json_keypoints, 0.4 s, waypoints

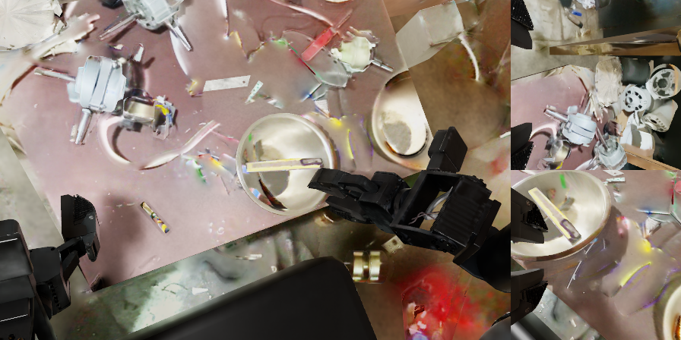R 238 -205 46, 39 26 -88, -74 -48 -47, 31. L 360 212 167, 77 -14 -62, -15 -99 3, 82. Camera 209 140 863, 12 -29 -95, -38 -90 23
{"right": {"points": [191.3, -235.7, 152.5, 257.2, -192.5, 58.4, 219.3, -216.9, 34.5]}, "left": {"points": [267.6, 228.5, 241.5, 352.4, 161.1, 168.7, 368.2, 262.3, 165.5]}}

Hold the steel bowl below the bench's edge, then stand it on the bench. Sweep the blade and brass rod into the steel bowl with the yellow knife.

{"right": {"points": [184.3, -251.8, 187.9, 246.4, -196.9, 97.2, 217.6, -232.3, 71.3]}, "left": {"points": [254.3, 161.4, 241.1, 331.2, 98.2, 160.8, 334.1, 184.6, 144.0]}}
